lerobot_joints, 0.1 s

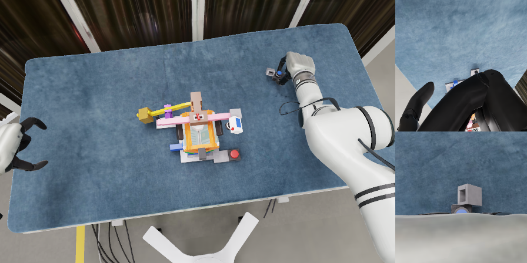R joints 81 -98 -47 -50 -168 -33 -164, 579 -325 31, 21 52 -83, 94 -33 3, 25, tips -17 97 108, -35 119 134, -30 86 77, -42 86 60, -61 81 54. L joints -25 -45 -3 -118 65 63 11, 375 341 199, 19 -53 -82, 97 -3 24, 73, tips 15 82 127, 33 142 144, 31 83 84, 45 84 67, 61 81 58. Camera 147 10 760, 35 -5 -93, -14 -99 0
{"right_j1.pos": 80.9, "right_j2.pos": -97.6, "right_j3.pos": -47.3, "right_j4.pos": -50.4, "right_j5.pos": -167.6, "right_j6.pos": -32.6, "right_j7.pos": -164.1, "right_grip.pos": 24, "right_thumb_x.pos": -17.4, "right_thumb_y.pos": 96.9, "right_thumb_z.pos": 108.0, "right_index_x.pos": -35.0, "right_index_y.pos": 118.7, "right_index_z.pos": 134.0, "right_middle_x.pos": -30.1, "right_middle_y.pos": 86.3, "right_middle_z.pos": 77.4, "right_ring_x.pos": -42.1, "right_ring_y.pos": 85.6, "right_ring_z.pos": 60.0, "right_little_x.pos": -61.0, "right_little_y.pos": 80.6, "right_little_z.pos": 53.9, "left_j1.pos": -25.4, "left_j2.pos": -45.4, "left_j3.pos": -3.2, "left_j4.pos": -117.8, "left_j5.pos": 64.6, "left_j6.pos": 62.8, "left_j7.pos": 10.9, "left_grip.pos": 71, "left_thumb_x.pos": 14.7, "left_thumb_y.pos": 81.5, "left_thumb_z.pos": 127.1, "left_index_x.pos": 33.3, "left_index_y.pos": 141.9, "left_index_z.pos": 143.8, "left_middle_x.pos": 30.8, "left_middle_y.pos": 83.2, "left_middle_z.pos": 83.7, "left_ring_x.pos": 44.5, "left_ring_y.pos": 83.9, "left_ring_z.pos": 67.5, "left_little_x.pos": 60.9, "left_little_y.pos": 80.8, "left_little_z.pos": 57.7}

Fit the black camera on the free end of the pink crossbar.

{"right_j1.pos": 85.9, "right_j2.pos": -89.2, "right_j3.pos": -44.1, "right_j4.pos": -59.7, "right_j5.pos": -167.9, "right_j6.pos": -26.6, "right_j7.pos": -160.7, "right_grip.pos": 0, "right_thumb_x.pos": -17.4, "right_thumb_y.pos": 96.9, "right_thumb_z.pos": 108.1, "right_index_x.pos": -35.0, "right_index_y.pos": 118.7, "right_index_z.pos": 134.0, "right_middle_x.pos": -30.1, "right_middle_y.pos": 86.3, "right_middle_z.pos": 77.4, "right_ring_x.pos": -42.1, "right_ring_y.pos": 85.6, "right_ring_z.pos": 59.9, "right_little_x.pos": -61.0, "right_little_y.pos": 80.6, "right_little_z.pos": 53.9, "left_j1.pos": -34.4, "left_j2.pos": -35.6, "left_j3.pos": -5.4, "left_j4.pos": -122.1, "left_j5.pos": 54.8, "left_j6.pos": 48.7, "left_j7.pos": 4.4, "left_grip.pos": 78, "left_thumb_x.pos": 14.6, "left_thumb_y.pos": 81.9, "left_thumb_z.pos": 126.8, "left_index_x.pos": 33.3, "left_index_y.pos": 141.3, "left_index_z.pos": 143.9, "left_middle_x.pos": 30.8, "left_middle_y.pos": 83.2, "left_middle_z.pos": 83.7, "left_ring_x.pos": 44.5, "left_ring_y.pos": 83.9, "left_ring_z.pos": 67.5, "left_little_x.pos": 60.9, "left_little_y.pos": 80.8, "left_little_z.pos": 57.7}
